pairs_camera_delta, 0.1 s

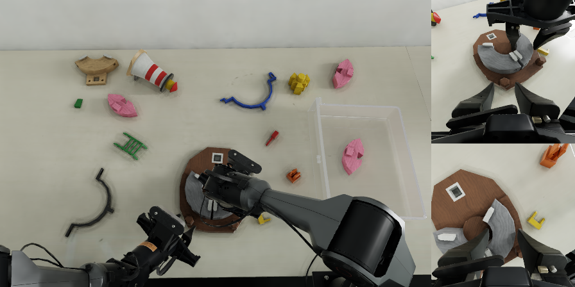R 40 138 801, 12 30 95, 82 51 -26, 56. L -76 195 773, 42 -22 88, 81 54 -25, 39. Camera 834, 0 -42 -91

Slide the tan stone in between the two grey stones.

R: position x=+0 y=+0 z=+0 rotation rx=+0.0 ry=+0.0 rz=-0.1 | L: position x=-6 y=-8 z=-28 rotation rx=+1.2 ry=+1.1 rz=-1.5 grip=+1
